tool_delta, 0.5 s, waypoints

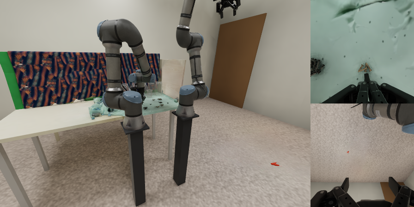R 511 -270 1033, 39 88 28, -52 -5 85, 88. L -137 427 1175, 1 100 -1, -61 1 79, 0. Camera 445, 0 34 94, 100 0 0

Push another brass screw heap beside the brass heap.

R500500500500500500500 L419374459500500563501
